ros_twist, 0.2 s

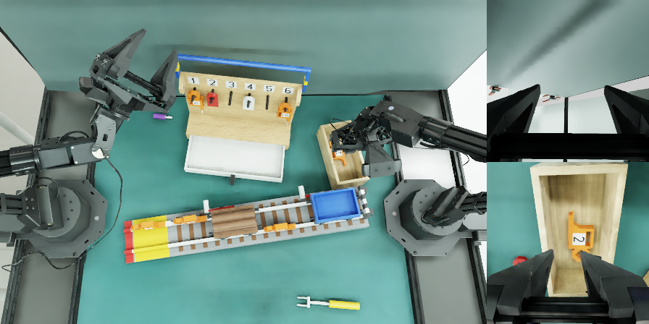R 167 -281 94, -2 -1 -100, -15 99 0, 28. L 214 164 469, 76 -52 39, 1 62 79, 66. Camera -198 26 1035, 33 -2 -94, -1 -100 1

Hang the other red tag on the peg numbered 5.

right_twist: {linear: {x: 0.079, y: -0.046, z: 0.083}, angular: {x: 0.00, y: 0.00, z: -0.65}}
right_gripper: {position: 0.041}
left_twist: {linear: {x: 0.000, y: 0.000, z: 0.000}, angular: {x: 0.00, y: 0.00, z: 0.00}}
left_gripper: {position: 0.067}
